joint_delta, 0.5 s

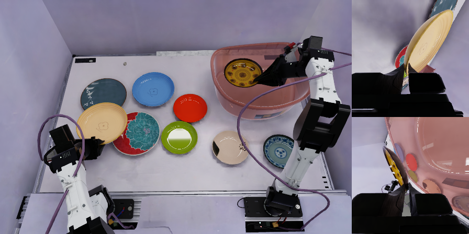R joints -15 115 106 -62 -51 25, 431 -275 213, 41 68 -61, -31 -52 -79, 8. L joints 28 45 33 -43 16 -69, 217 329 116, 61 2 -79, 79 3 61, 10. Camera -171 20 961, 51 2 -86, 0 -100 -3

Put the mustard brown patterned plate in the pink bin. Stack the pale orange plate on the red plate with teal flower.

R506596461689495560492 L315513442600435412490
